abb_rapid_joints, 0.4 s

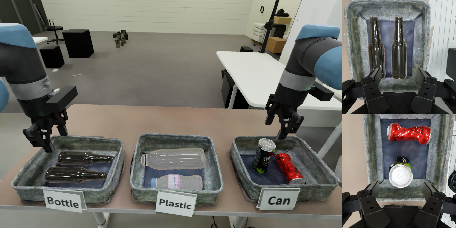R joints -190 -105 124 -109 -90 80, 377 -343 201, -1 0 -100, -100 -1 1, 70. L joints -218 -114 131 -107 -90 53, 321 331 194, 0 0 -100, -100 2 0, 61. Camera -59 9 552, 83 -2 -56, -1 -100 2
T_ROB_R: MoveAbsJ [-190.0,-105.1,123.9,-108.7,-90.1,79.6], vmax, fine, tool0;
T_ROB_R: g_MoveTo 70.2;
T_ROB_L: MoveAbsJ [-218.1,-113.9,130.7,-106.7,-90.0,53.4], vmax, fine, tool0;
T_ROB_L: g_MoveTo 60.7;

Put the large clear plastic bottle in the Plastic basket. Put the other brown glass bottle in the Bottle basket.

T_ROB_R: MoveAbsJ [-190.0,-105.1,123.6,-108.4,-90.1,79.6], vmax, fine, tool0;
T_ROB_R: g_MoveTo 70.3;
